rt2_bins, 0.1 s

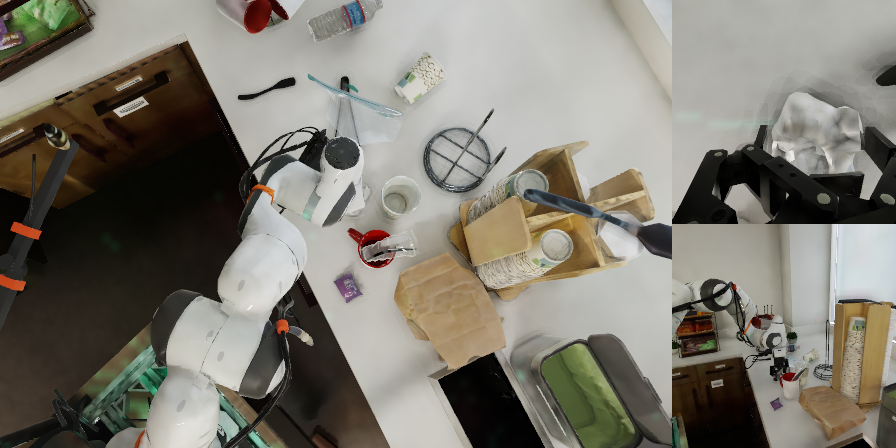R 626 214 11, -1 0 -100, 97 25 -1, 88. Camera 425 4 1460, 9 11 -99, 72 -69 -1

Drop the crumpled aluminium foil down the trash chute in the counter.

0 128 128 128 128 128 128 0
